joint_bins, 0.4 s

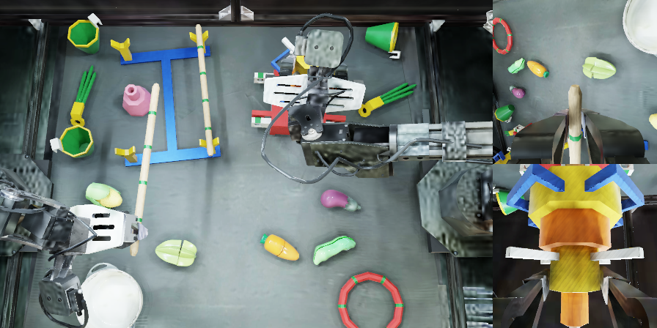R joints -5 2 19 -61 79 109, 213 -130 223, 86 -8 -50, 9 100 -1, 48. L joints -20 -23 34 10 52 69, -76 147 206, -3 -48 -88, 5 88 -48, 9. Camera -151 -21 908, 26 0 -97, 0 -100 0

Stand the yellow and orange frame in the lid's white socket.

128 129 129 128 127 130 18 128 128 128 128 128 128 0
